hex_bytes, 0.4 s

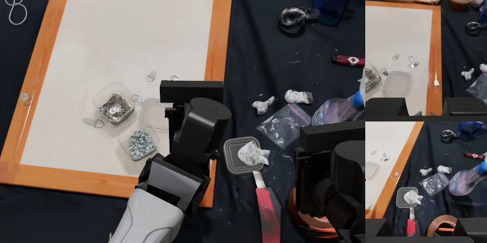R 200 673 202, -9 70 71, 99 -1 13, 28. L 22 717 305, 7 62 78, 100 -5 -4, 13. Camera 836, 0 91 42, 100 0 0

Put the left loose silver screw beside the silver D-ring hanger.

8008008008008008009E48058037F9800800800D43
